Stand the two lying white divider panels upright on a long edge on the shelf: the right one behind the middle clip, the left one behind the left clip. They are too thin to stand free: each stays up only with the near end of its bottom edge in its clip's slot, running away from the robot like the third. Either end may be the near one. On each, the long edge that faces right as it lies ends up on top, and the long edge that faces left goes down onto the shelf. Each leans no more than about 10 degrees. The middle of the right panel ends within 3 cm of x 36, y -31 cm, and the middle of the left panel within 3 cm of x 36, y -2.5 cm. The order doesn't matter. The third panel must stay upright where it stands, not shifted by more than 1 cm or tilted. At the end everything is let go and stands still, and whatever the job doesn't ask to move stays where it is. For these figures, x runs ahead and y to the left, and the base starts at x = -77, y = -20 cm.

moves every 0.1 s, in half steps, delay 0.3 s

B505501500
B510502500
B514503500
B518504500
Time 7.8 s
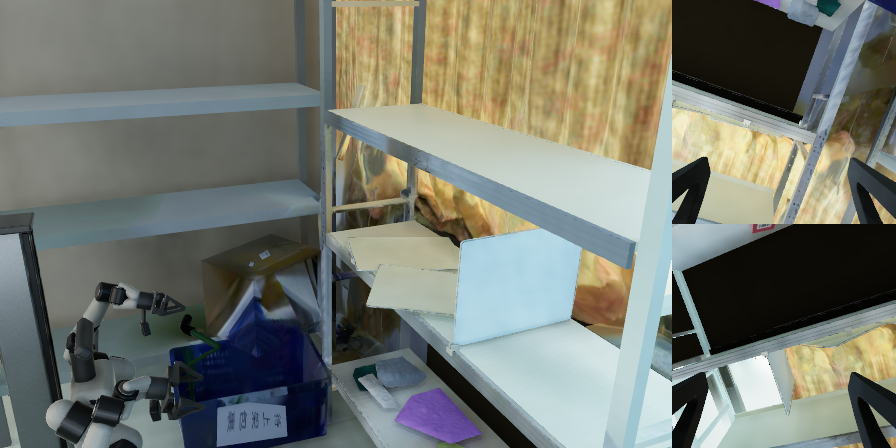C520 R412741586588534533478469592089e345789522 L371740705589535530458533585089e278789712

B518504500
B519504500
B519504500
B519504500
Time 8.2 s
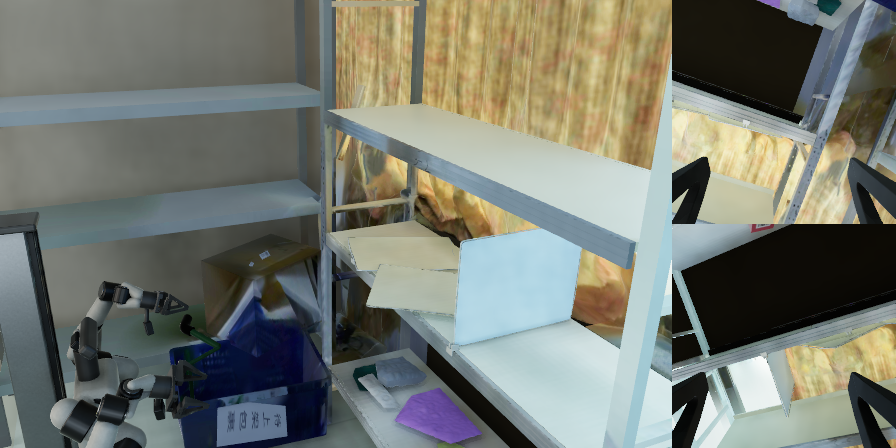C520 R415741588588534533478469592089e348789523 L374740706589535530458533585089e280789713

B519504500
B519505500
B519505500
B518505500
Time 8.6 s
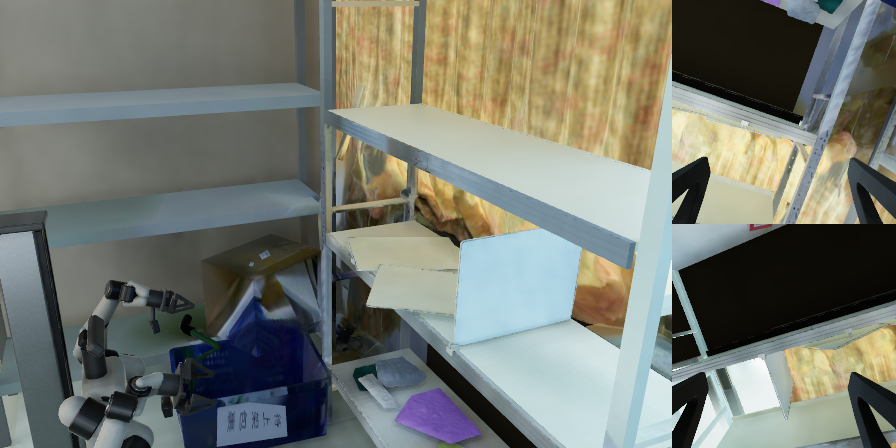C520 R419741590588534533478469592089e352789526 L378740709589535530458533585089e285789716

B518504500
B518504500
B519504500
B519504500
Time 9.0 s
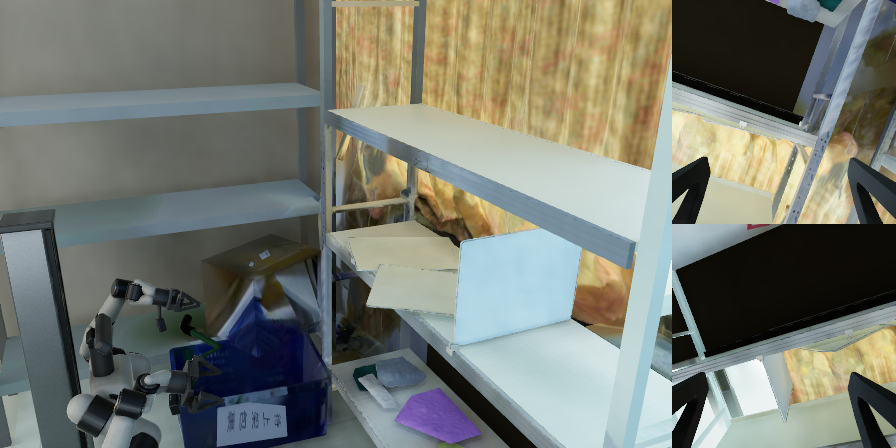C520 R424741593588534533478469592089e356789528 L382740711589535530458533585089e289789719

B519505500
B519505500
B519505500
B519504500
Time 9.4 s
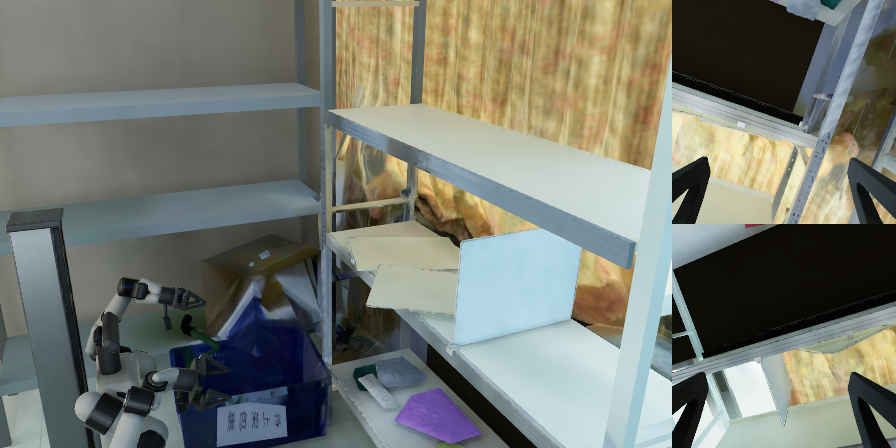C520 R428741596588534533478469592089e361789531 L386740714589535530458533585089e293789721

B519504500
B518504500
B518504500
B518505500
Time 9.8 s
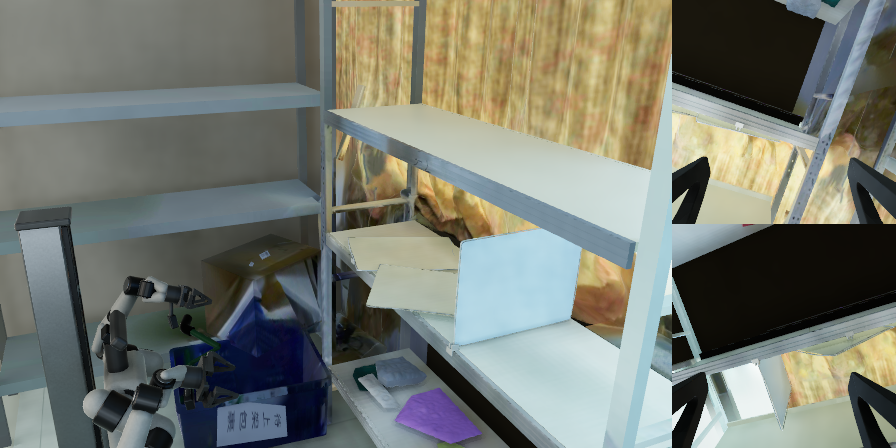C520 R432741598588534533478469592089e365789534 L391740717589535530458533585089e297789724

B519505500
B519505500
B519504500
B519504500
